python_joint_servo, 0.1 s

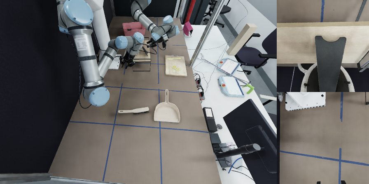R joints 47 -78 137 -138 138 -54, 258 -368 276, -43 -2 -90, 90 3 -43, 36. L joints -45 -183 -23 -21 -153 6, 456 -20 267, -86 -3 -52, 4 -100 -1, 63. Camera 438 -1128 1014, -4 56 -83, 100 7 -1
right.servo_j([0.819, -1.366, 2.394, -2.413, 2.404, -0.943])
right.gripper.move(0.036)
left.servo_j([-0.783, -3.195, -0.409, -0.371, -2.670, 0.097])
left.gripper.move(0.063)

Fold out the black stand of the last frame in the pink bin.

left.servo_j([-0.786, -3.199, -0.410, -0.372, -2.669, 0.098])
left.gripper.move(0.064)
